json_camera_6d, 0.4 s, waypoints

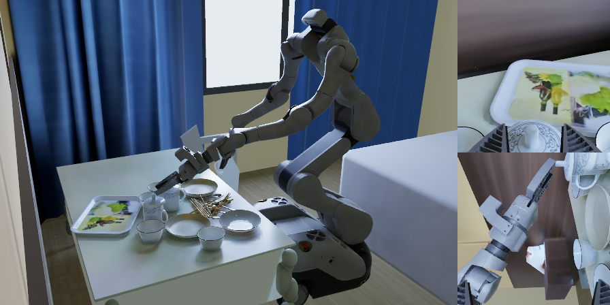R -37 14 2093, -24 34 -91, 4 94 34, 118. L -298 156 1859, -83 55 9, -12 -33 94, 52. Camera 947, 0 -94 -34
{"right": {"position": [-0.037, 0.014, 2.093], "rotation": [-0.971, -0.048, 0.236, 0.037, 0.939, 0.342], "gripper": 0.118}, "left": {"position": [-0.298, 0.156, 1.859], "rotation": [-0.544, -0.766, -0.343, -0.118, -0.334, 0.935], "gripper": 0.052}}

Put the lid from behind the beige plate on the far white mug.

{"right": {"position": [-0.037, 0.014, 2.093], "rotation": [-0.971, -0.048, 0.236, 0.037, 0.939, 0.342], "gripper": 0.120}, "left": {"position": [-0.240, 0.112, 1.848], "rotation": [-0.552, -0.760, -0.343, -0.121, -0.334, 0.935], "gripper": 0.120}}
